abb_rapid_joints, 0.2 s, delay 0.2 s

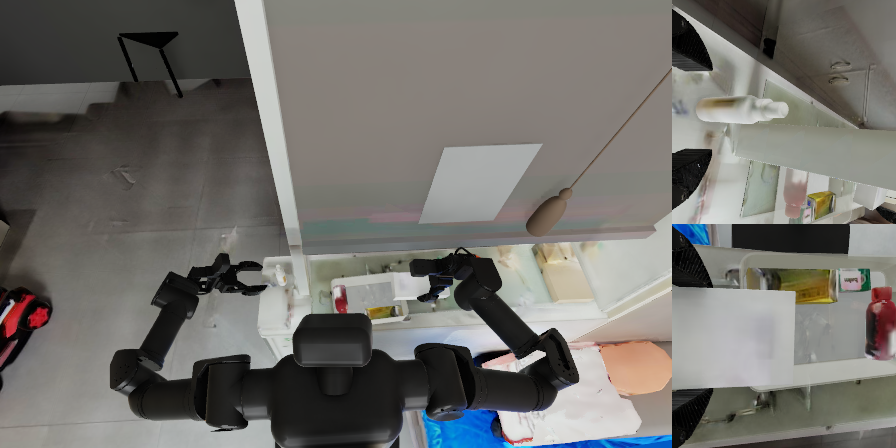R joints 7 -68 -2 -129 4 32 75, 369 -301 125, 14 32 -94, 99 1 15, 85. L joints -12 61 -24 -93 32 5 -59, 440 241 86, 22 -82 -53, -96 -27 0, 70. Camera -130 4 1331, 53 -3 -85, -5 -100 0
T_ROB_R: MoveAbsJ [6.6,-68.4,-2.0,-128.9,3.6,32.0,75.2], vmax, fine, tool0;
T_ROB_R: g_MoveTo 85.0;
T_ROB_L: MoveAbsJ [-12.5,61.4,-23.6,-92.8,31.8,4.9,-59.1], vmax, fine, tool0;
T_ROB_L: g_MoveTo 69.5;

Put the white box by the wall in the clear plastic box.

T_ROB_R: MoveAbsJ [-23.8,-57.8,35.3,-141.1,24.0,56.8,80.6], vmax, fine, tool0;
T_ROB_R: g_MoveTo 70.6;
T_ROB_L: g_MoveTo 69.8;
